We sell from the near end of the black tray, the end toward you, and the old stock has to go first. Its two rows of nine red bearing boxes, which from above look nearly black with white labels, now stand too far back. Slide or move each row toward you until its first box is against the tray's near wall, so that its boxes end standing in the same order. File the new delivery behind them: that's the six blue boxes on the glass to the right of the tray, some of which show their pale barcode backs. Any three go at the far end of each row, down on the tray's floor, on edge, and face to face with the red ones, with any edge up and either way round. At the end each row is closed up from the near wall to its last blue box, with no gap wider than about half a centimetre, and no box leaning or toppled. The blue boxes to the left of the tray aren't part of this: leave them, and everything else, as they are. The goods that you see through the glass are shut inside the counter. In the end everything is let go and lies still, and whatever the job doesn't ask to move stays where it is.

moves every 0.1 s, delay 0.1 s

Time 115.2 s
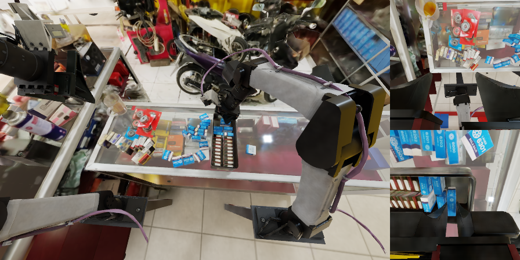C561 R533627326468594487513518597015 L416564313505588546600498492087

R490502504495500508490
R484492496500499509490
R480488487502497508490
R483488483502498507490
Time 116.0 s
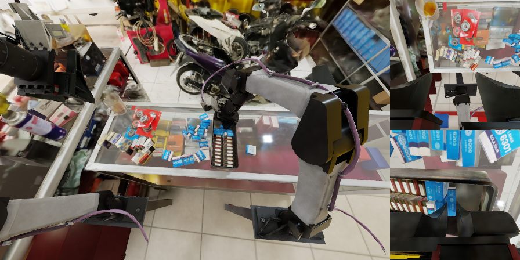C561 R531629322464592483512522597015 L416564313505588546600498492087

R489488497505499503490
R488488505511500502490
R486487512517500502490
R478488513519500502490
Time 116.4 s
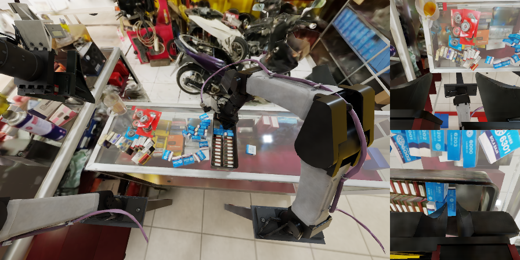C561 R530629323465593490511515598015 L416564313505588546600498492087

R474490512518500501490
R481501506511500500490
R489511502505501500490
R496511500
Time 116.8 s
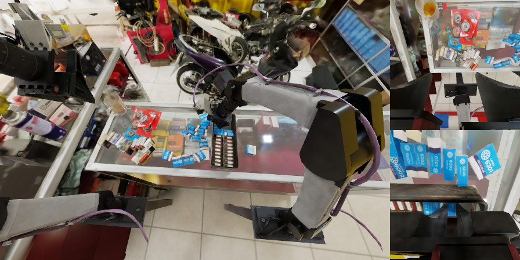C561 R524629326465594502511502599015 L416564313505588546600498492087

R497510500
R497510500
R497510500
R497510500
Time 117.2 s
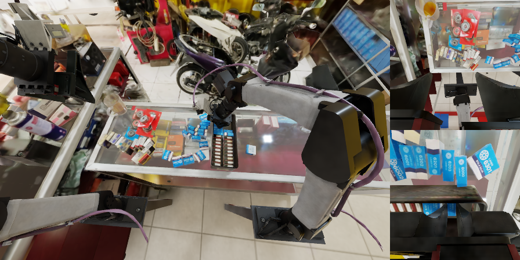C561 R524629326465594503512501599015 L416564313505588546600498492087

R497510500
R497510499
R497510499
R497510500500499500514
R497510499500499500513
R497510500500499500511
R495503501
R494501501
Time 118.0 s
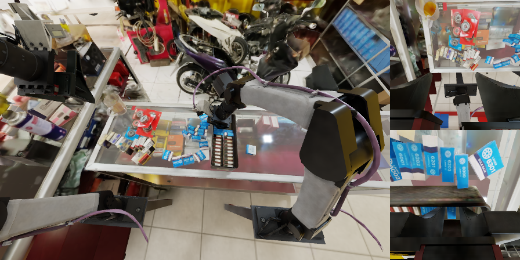C561 R524631326467594503512501599027 L416564313505588546600498492087

R494501501
R494496501502499503500
R494491502503499503500
R493478504506499505500
R492464505510499507500
R492448509509498508492
R492435512508496509492
R492431522502492509482
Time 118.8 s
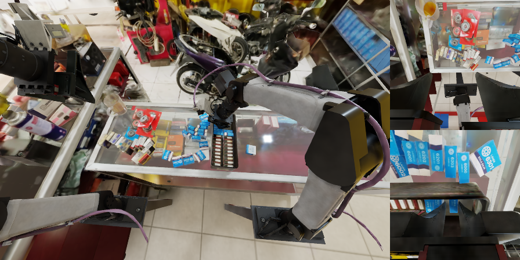C561 R525625324467594501511503599020 L416564313505588546600498492087

R492431530497489510486
R492469531499491510488
R491511525503493509500
R492523511502495506500
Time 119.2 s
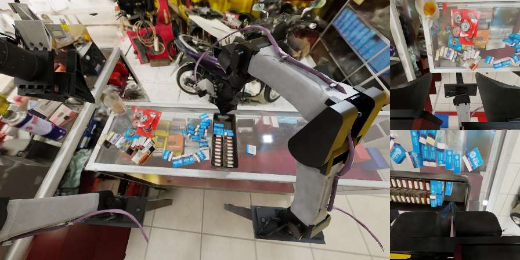C561 R525613331463593494504508600000 L416564313505588546600498492087

R494518504501497505500
R495509504502498504500
R495502504502498504500
R495497505502499504500
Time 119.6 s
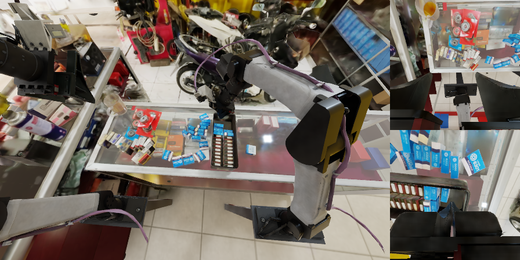C561 R524618330463592493502509600000 L416564313505588546600498492087

R495496505503499504500
R495496506503499504500
R495496505502499504500
R495496505502499504500
R495496505503499504500
R495496506503499505500
R495496505502499504500
R495495505502499504500
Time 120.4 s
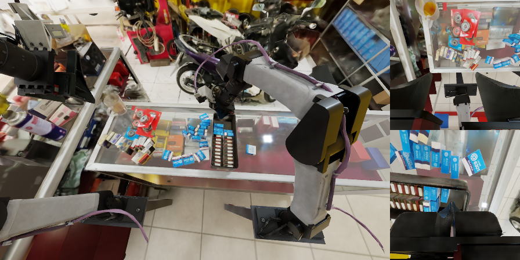C561 R524618330463592492502509600000 L416564313505588546600498492087

R495495506503499504500
R494495507503499505500
R495495506503499504500
R495495506503499504500
R495495506503499504500
R495495506503499504500
R495495506503499504500
R496495505502499504500
R497495503501499503500
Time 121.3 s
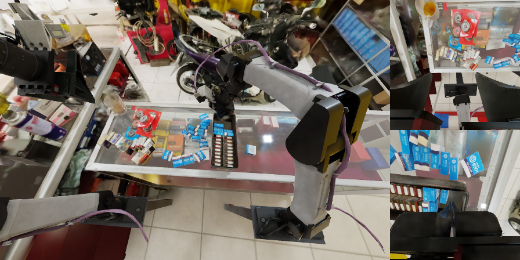C561 R523618331461592493501508600000 L416564313505588546600498492087

R499496503
R500496503
R500496504
R500496504
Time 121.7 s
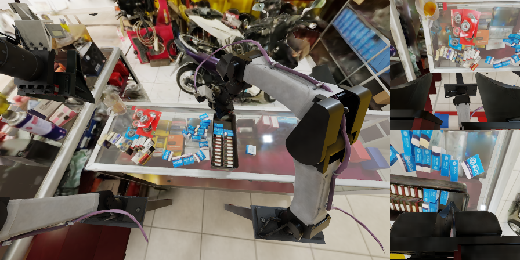C561 R523618331460591493500508600000 L416564313505588546600498492087

R500496504
R500502504
R500507504499501501500
R500519502496501501500
R501531500492501500500
R500537497490500500500
R500536494489500500500
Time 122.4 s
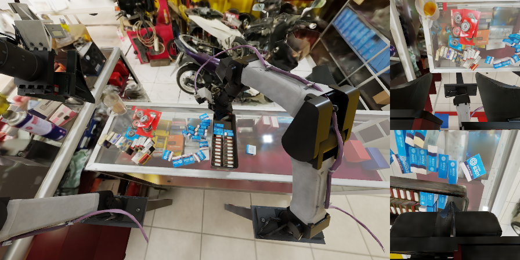C561 R523626331460591487501515599000 L416564313505588546600498492087

R498522491487500501500
R496509490485500502500
R491503490489500503500
R487501487492500504500
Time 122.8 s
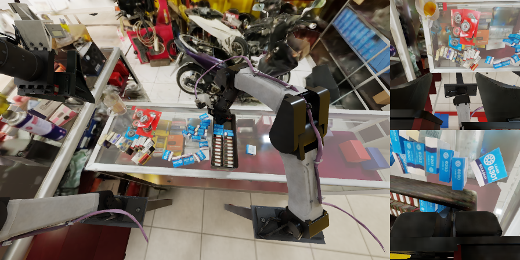C561 R524631327461588473502531595000 L416564313505588546600498492087

R486500484495500504500
R486501480495500503500
R486501480496499503500
R485497484497499503500
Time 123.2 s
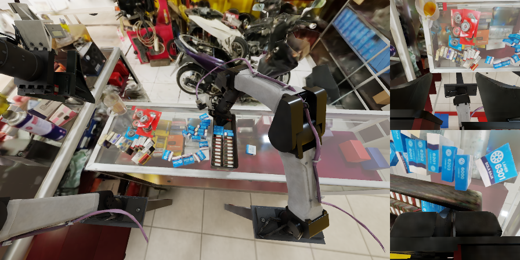C561 R524632325460587471503532595000 L416564313505588546600498492087

R485496485497499502500
R485496486497499503500
R485496486497499502500
R485496486497499502500
R485496486497499502500
R485496486497499502500
R485496486497499503500
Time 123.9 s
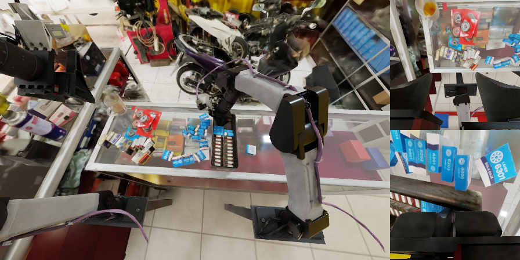C561 R524632325459587472503532595000 L416564313505588546600498492087

R486496490499498503500
R486495493501498502500
R487493503506498502500
R489490512511498502500
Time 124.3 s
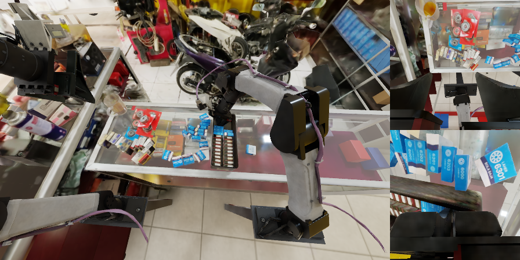C561 R524633325459587473504532595000 L416564313505588546600498492087

R489472513517498502500
R490453511521498502500
R492435505522499501514
R498425501522502500506
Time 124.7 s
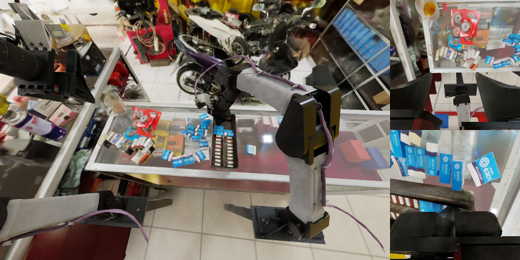C561 R521624328458590486501516599003 L416564313505588546600498492087

R515446494515517493508
R528472488508530487500
R538492480500542483516
R542500478496549481512
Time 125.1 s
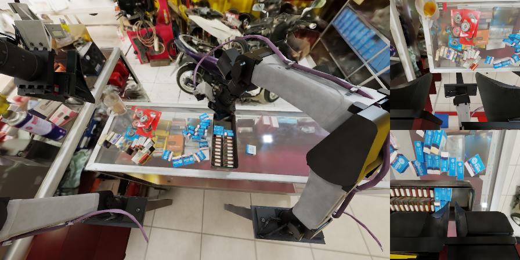C561 R524612323463593503520504598015 L416564313505588546600498492087

R544498478495553481518
R544495480496555482512
R545494479494556483517
R546494478493556484511
